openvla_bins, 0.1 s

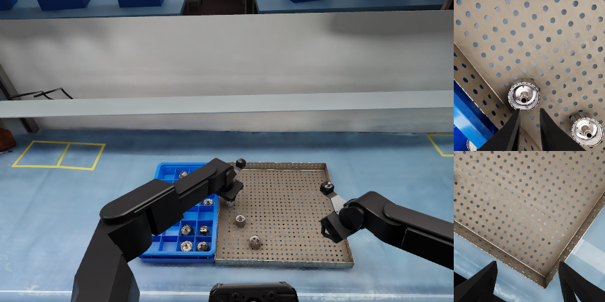R 292 212 792, -14 49 86, 86 -37 35, 60. L 9 159 985, 16 59 79, 80 39 -45, 19. Camera 843, -3 -73 -68

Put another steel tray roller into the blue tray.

128 128 128 128 128 128 154 134 133 117 122 118 121 138
